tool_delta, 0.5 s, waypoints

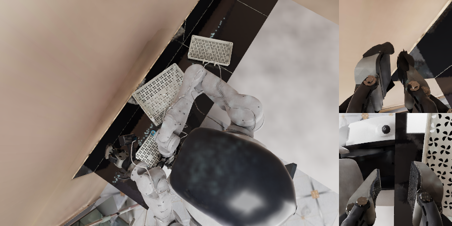R -18 1043 -99, -3 83 -55, -81 30 50, 33. L -264 823 -7, -80 35 48, 50 84 22, 4. Camera 1196, 0 98 18, 100 0 0

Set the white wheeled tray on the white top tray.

R492542566465460495501 L500500500500500500501
